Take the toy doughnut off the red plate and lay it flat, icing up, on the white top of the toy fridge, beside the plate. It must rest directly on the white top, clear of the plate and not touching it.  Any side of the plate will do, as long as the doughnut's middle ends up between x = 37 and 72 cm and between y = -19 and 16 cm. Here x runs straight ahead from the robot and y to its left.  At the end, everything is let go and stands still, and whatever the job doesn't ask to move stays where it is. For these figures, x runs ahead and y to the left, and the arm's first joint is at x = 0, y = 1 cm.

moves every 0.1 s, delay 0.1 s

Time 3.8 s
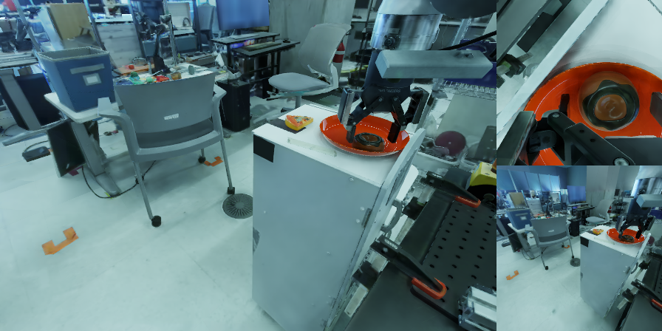C534 R562562357501600498400501501080e621420293

R503507502
R503504502
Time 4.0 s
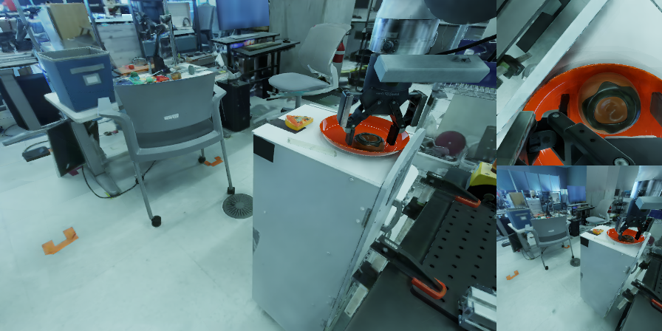C534 R561563357500600498400500501080e620420293

R503503502
R503501502
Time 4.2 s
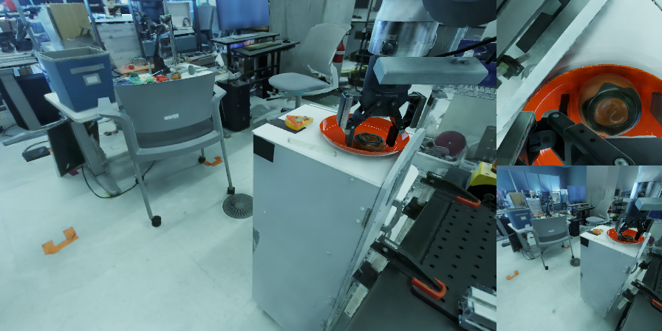C534 R561563357500600498400500501080e620420293

R503501502502500500460
R503501502502500500460
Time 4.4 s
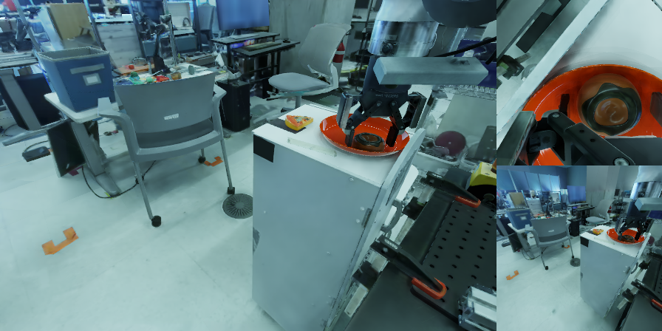C534 R561563357500600498400500502077e620420293

R504501502502500500460
R504501501502499500460
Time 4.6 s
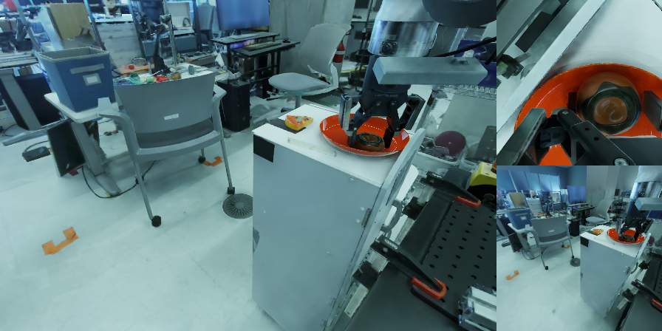C534 R561563357500600499400500502061e620420293

R504502500501499500460
R504501499501500500460
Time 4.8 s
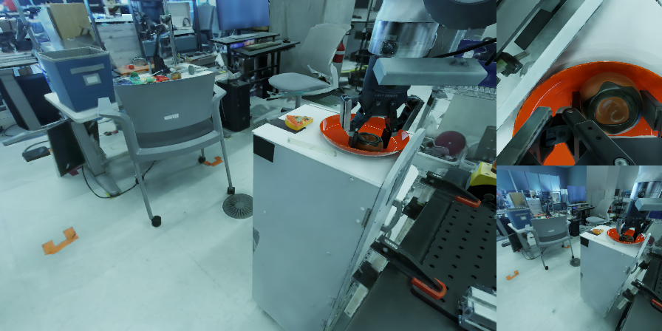C534 R561563358500600500400500501061e620420293

R504501499500500500460
R504501498
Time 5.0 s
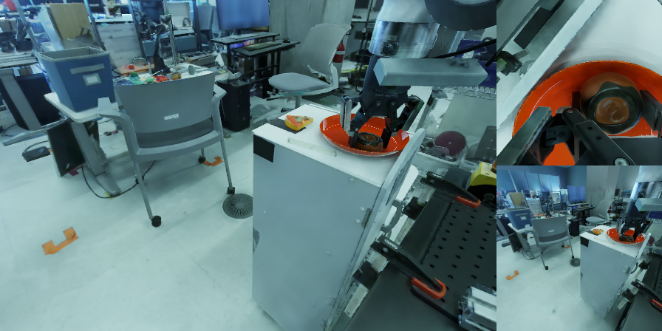C534 R561563358499600501400499501061e620420293

R504501498
R503501498
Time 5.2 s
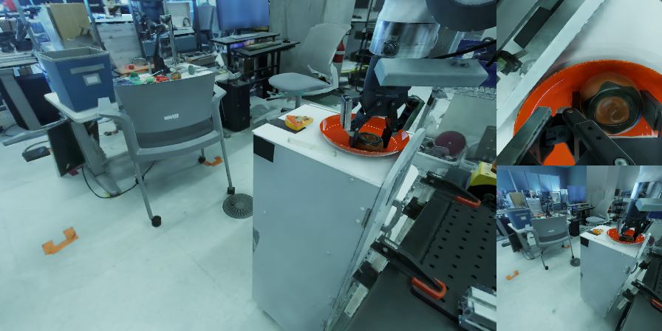C534 R562563358500600501400499502061e621420293

R503501498
R502492498
R502484498
R501468498
R499452499
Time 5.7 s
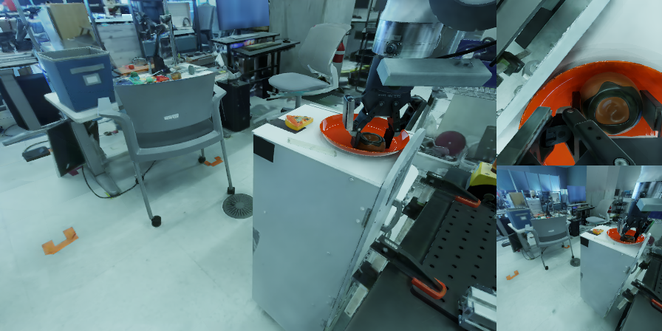C534 R563562358500600500400500502061e622420292

R497455500
R496464500
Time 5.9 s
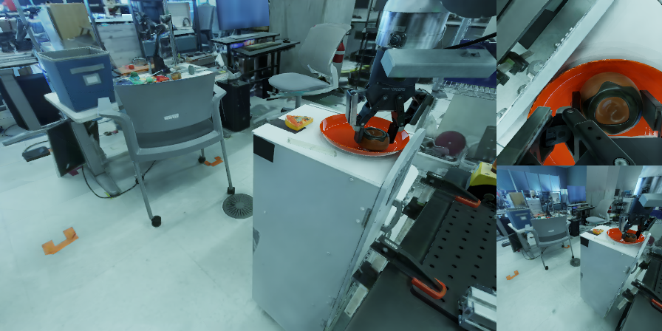C534 R564557358500600501400500502061e624418289

R495476500
R494486499
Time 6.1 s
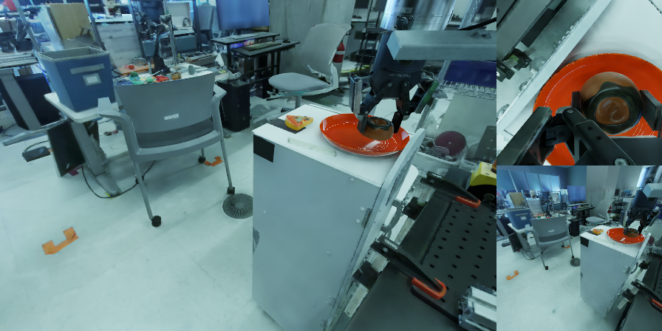C534 R564553358500600501400500502061e626417287

R494491498
R494492499
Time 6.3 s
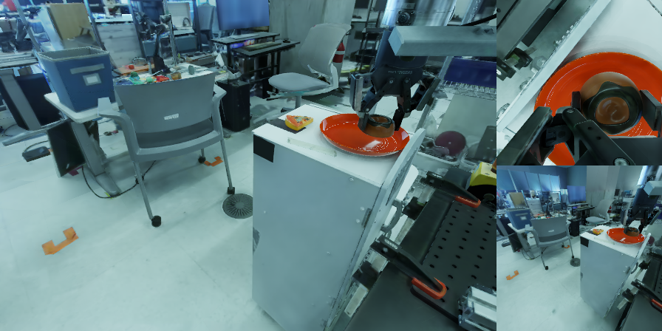C534 R564553358500600501400500502061e626417286

R494491499
R494492501
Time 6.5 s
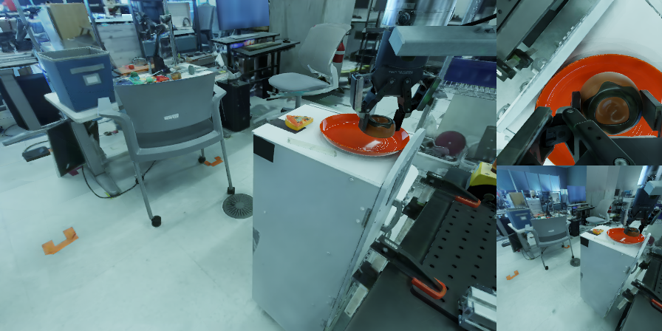C534 R564553357501600501400501501061e626417286

R495494501
R496497501
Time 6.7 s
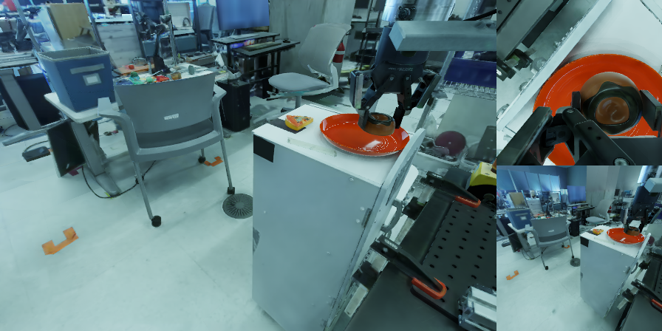C534 R563551357500600500400500501061e626417286

R498500500
hold
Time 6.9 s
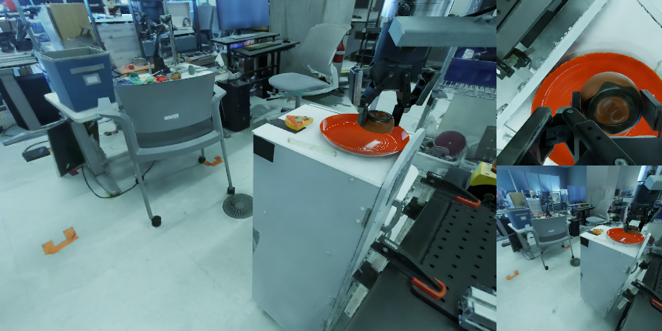C534 R562551357500600500400500501061e626417285

hold
hold
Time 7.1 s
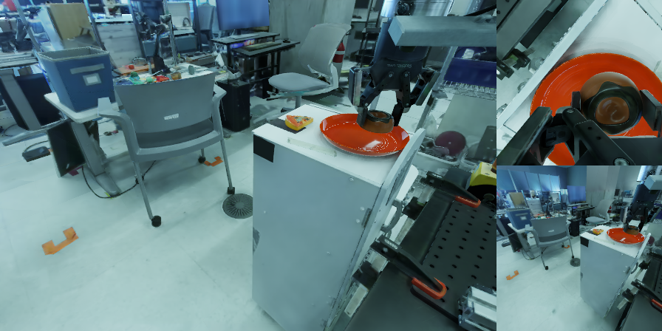C534 R562551357500600500400500501061e626417285

hold
hold
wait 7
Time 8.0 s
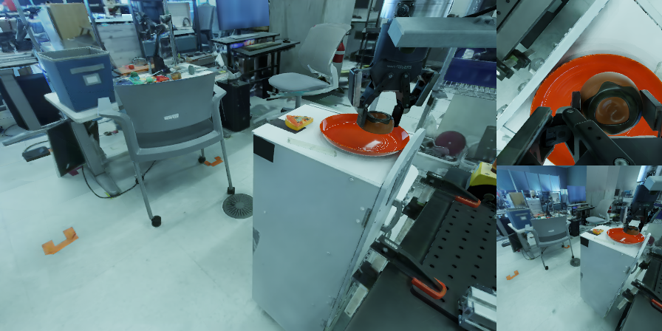C534 R562551357500600500400500501061e626417286

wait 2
R495497517
R491495532
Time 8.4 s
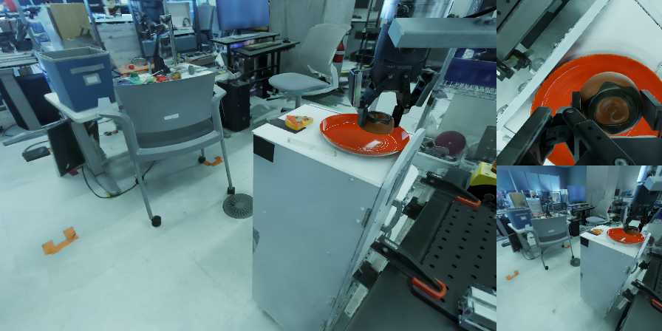C534 R562551358500600500400500501061e626417286

R485493553
R481493567
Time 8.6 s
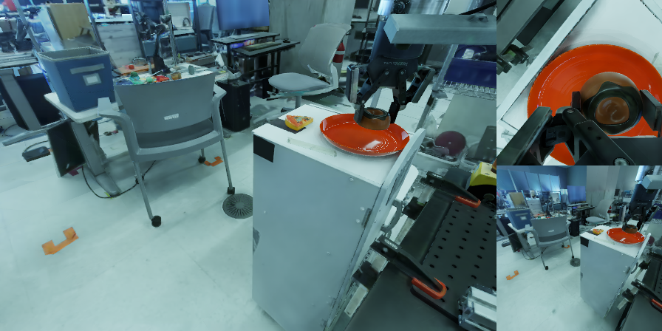C534 R561549363499600501400499502061e625418288

R479496577
R478499581
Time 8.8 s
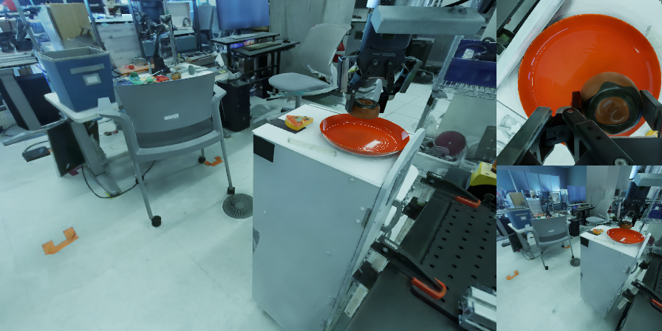C534 R558547373498600501400498502061e622420293

R477507581
R476513581
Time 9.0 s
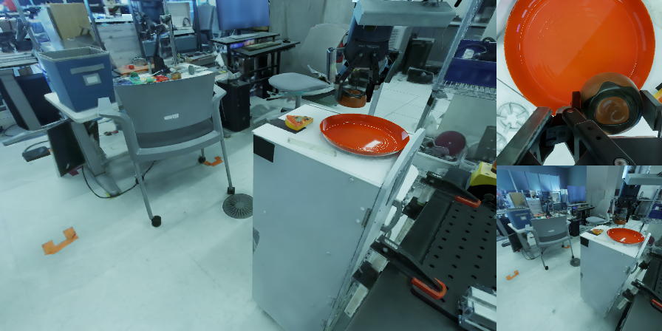C534 R556547384498600501400498502061e618423300

R478525568
R481535556
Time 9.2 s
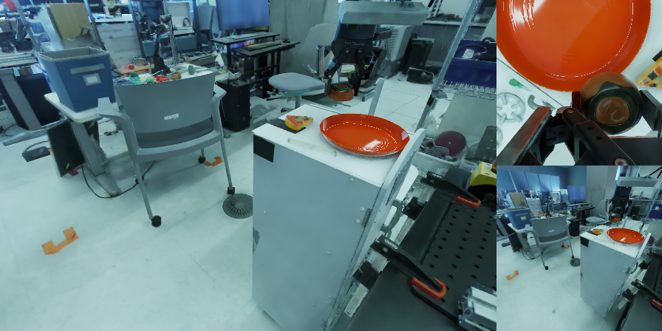C534 R553548395499600501400498502061e614428307

R487540536
R491539521
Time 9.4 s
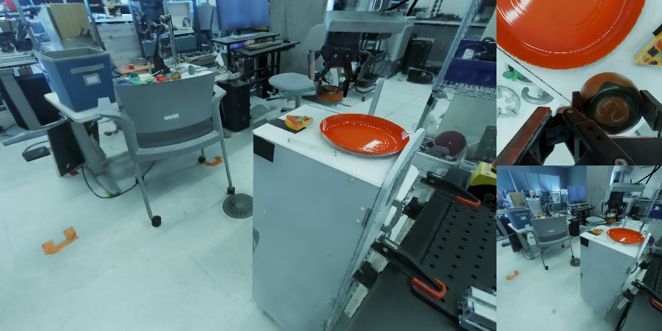C534 R551554401499600500400499502061e611433313

R494530512
R496522509
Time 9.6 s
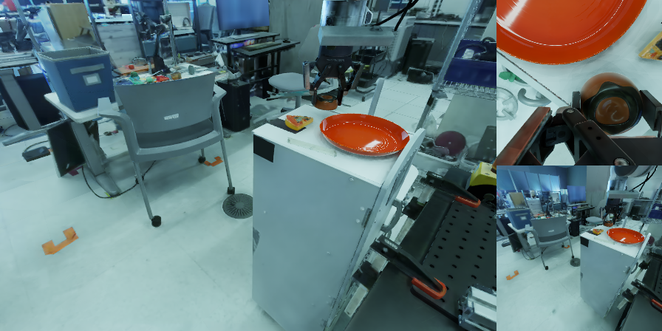C534 R550560402500600498400500502061e609436317

R496514508
R497511507
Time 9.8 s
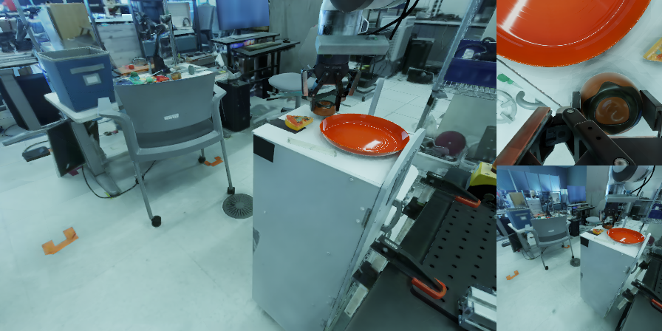C534 R550563402500600498400500502061e608438318

R497507507
R497504507
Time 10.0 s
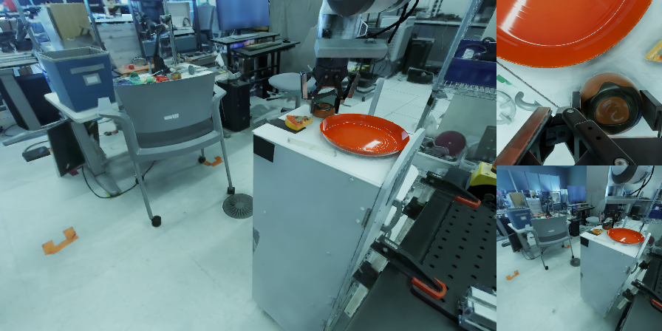C534 R550564402500600498400500502061e608438318

R498502507
R498502506
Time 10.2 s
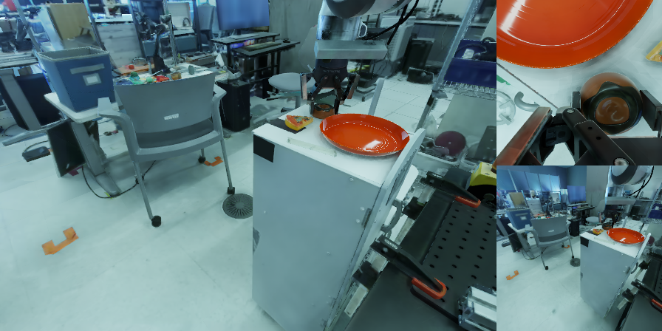C534 R550564402500600498400500502061e608439319

R498502506
R498502506
R498502505
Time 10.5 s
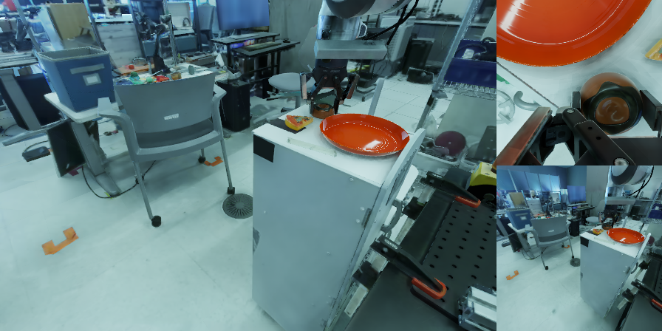C534 R550564403500600499400500502061e608439319

R499501503
R499501501
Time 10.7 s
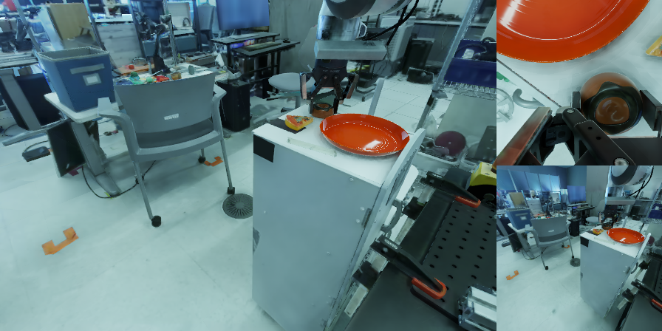C534 R550564404500600500400500501061e607439319

hold
hold
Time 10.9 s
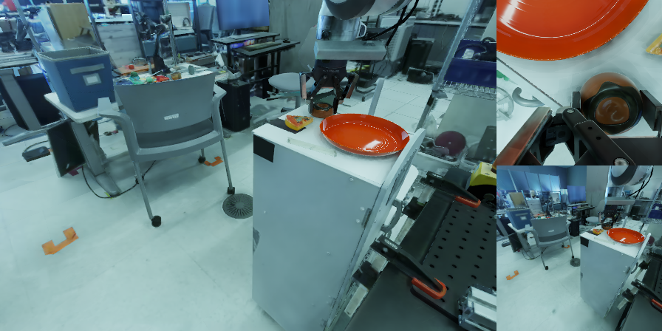C534 R550564404500600500400500501061e607439319

hold
R499501500500500500519
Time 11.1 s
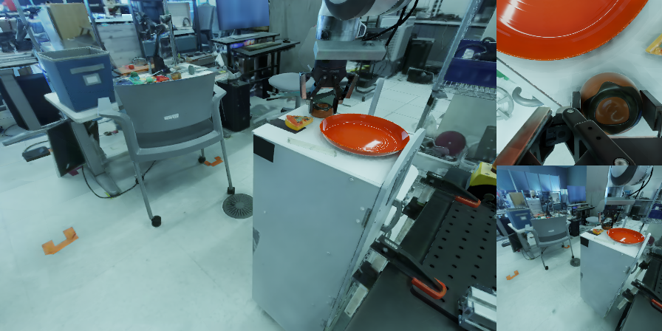C534 R550564404500600500400500501061e607439319

R499501500500500500519
R499501500500500500519
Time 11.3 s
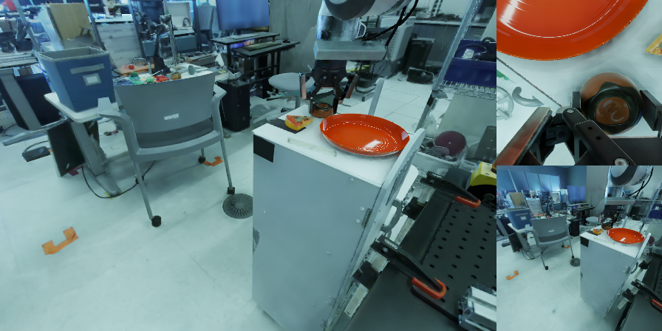C534 R550564404500600500400500501067e607439319

R500500500500500500513
hold
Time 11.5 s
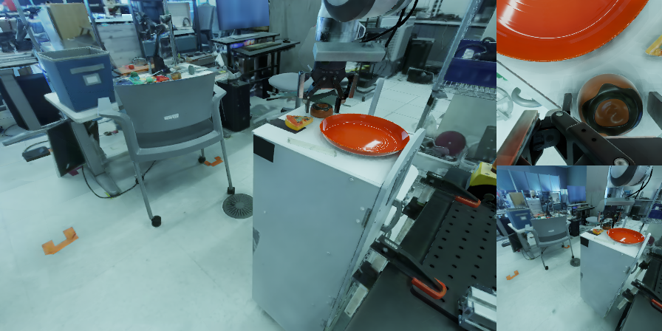C534 R549565404500600500400500501080e607439319

R501497500
R501498500
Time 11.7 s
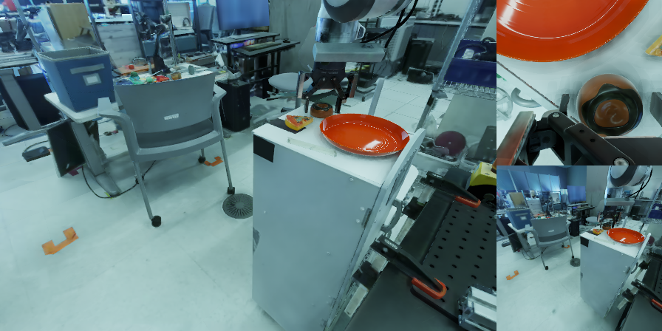C534 R549565404500600500400500501080e607439319

R501498499
R501498499
R501498499
R501498499
R501499499
R501489499
R501479499
R502459498
R503444496
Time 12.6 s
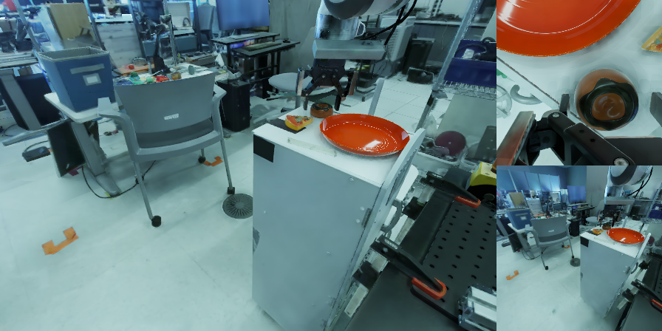C534 R549561405499600501400499501080e607438318

R504437495
R504438494
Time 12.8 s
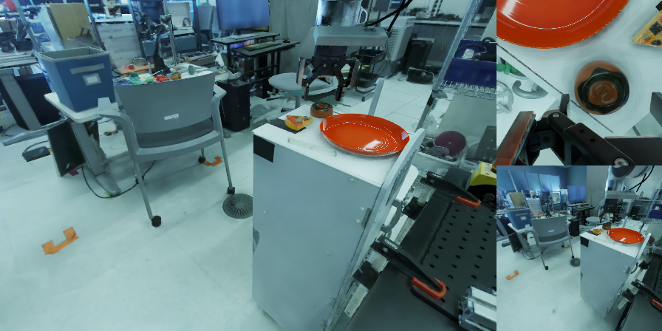C534 R548552406499600502400499501080e609435315

R504458493
R504478493
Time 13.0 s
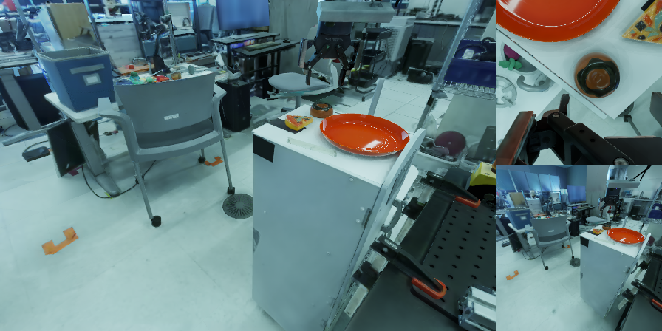C534 R549543406499600502400499501080e611433313

R504494493
R503502494498500498500
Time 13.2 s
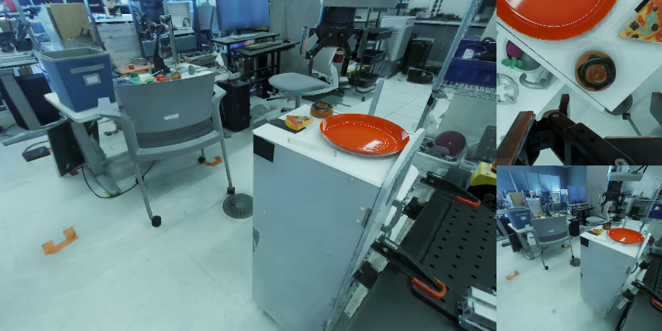C534 R549541405499600502400499501080e612431312

R502503495
R501502497
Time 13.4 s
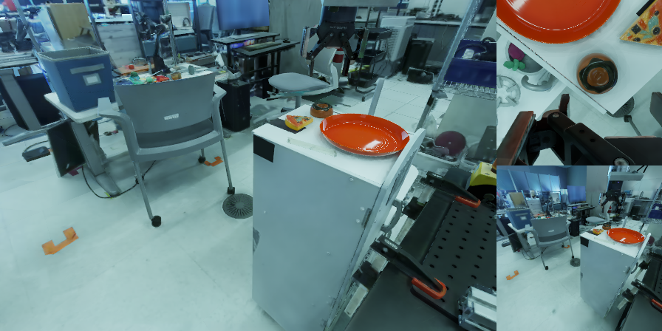C534 R549541404500600501400500501080e612431311

R501502499
hold
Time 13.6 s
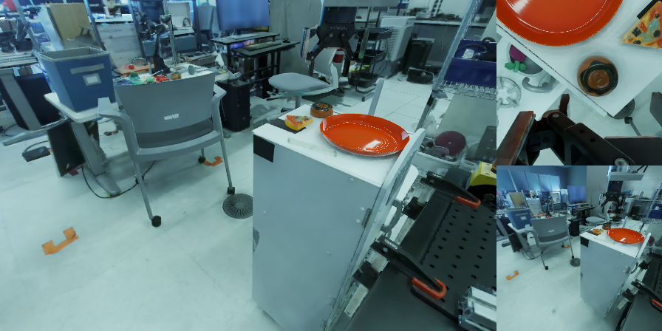C534 R549542404500600500400500501080e611431311

hold
hold
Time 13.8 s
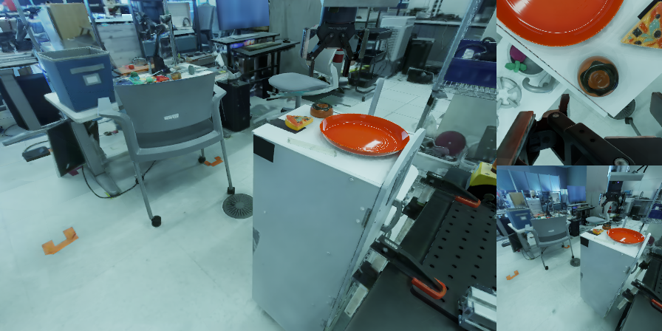C534 R549542404500600500400500501080e611431311

hold
hold
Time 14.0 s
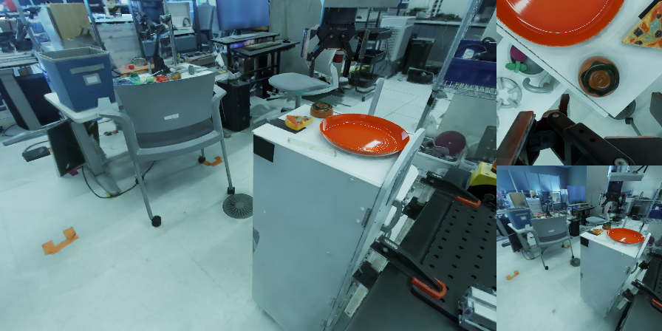C534 R550542404500600500400500501080e611432312

hold
hold
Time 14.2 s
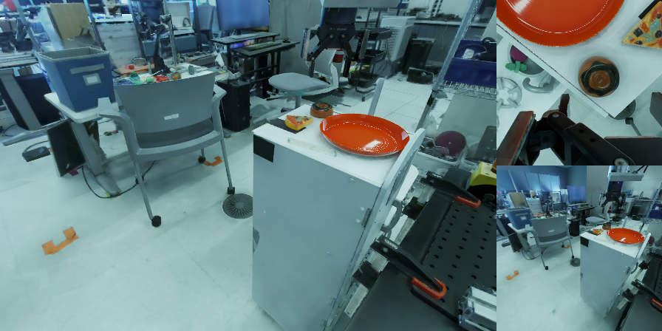C534 R549542404500600500400500501080e611432312

hold
hold
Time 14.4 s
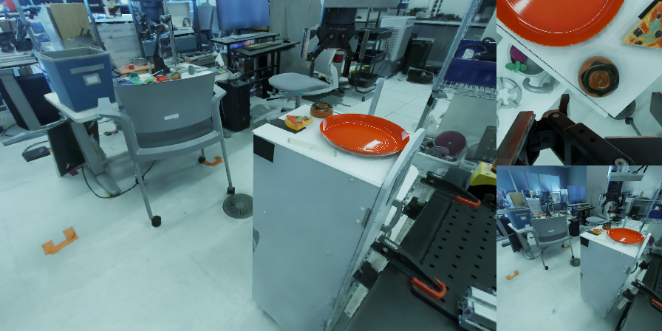C534 R549542404500600500400500501080e611432312

hold
hold
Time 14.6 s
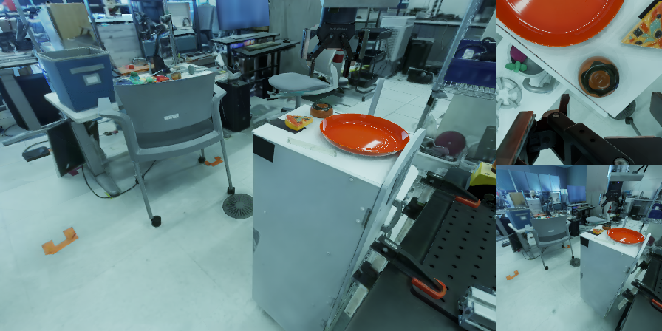C534 R549542404500600500400500501080e611432312

hold
hold
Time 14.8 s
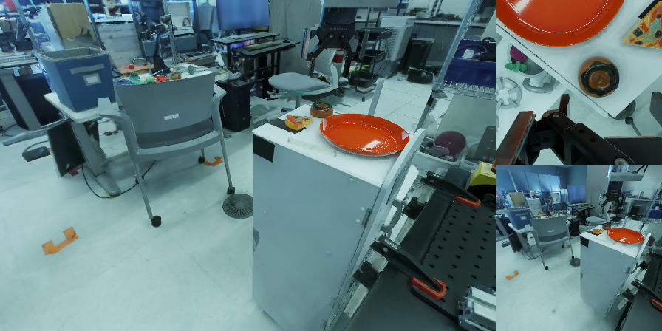C534 R549542404500600500400500501080e611432312

hold
hold
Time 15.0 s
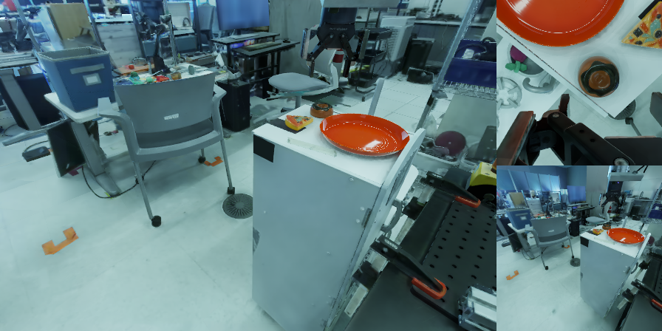C534 R549542404500600500400500501080e611432312

done
